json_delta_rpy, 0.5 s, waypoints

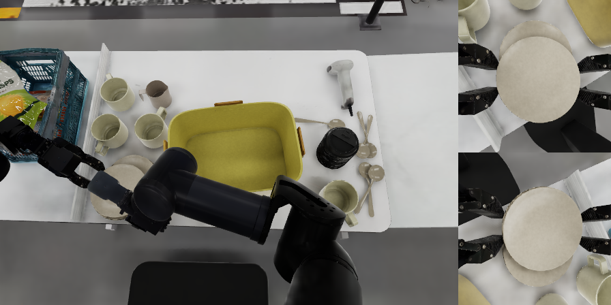R 277 66 42, 18 30 -94, 86 -51 0, 31. L 372 219 46, -15 -27 -95, -86 51 -1, 31. Camera 141 -202 845, 35 5 -94, -1 -100 -5

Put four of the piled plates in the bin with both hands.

{"right": {"position": {"x": -6.1, "y": 1.1, "z": 1.6}, "rotation": {"roll": 0.6, "pitch": -0.2, "yaw": -0.1}, "grip": 0.31}, "left": {"position": {"x": -4.7, "y": 4.7, "z": 0.5}, "rotation": {"roll": -0.5, "pitch": 0.4, "yaw": -0.2}, "grip": 0.31}}
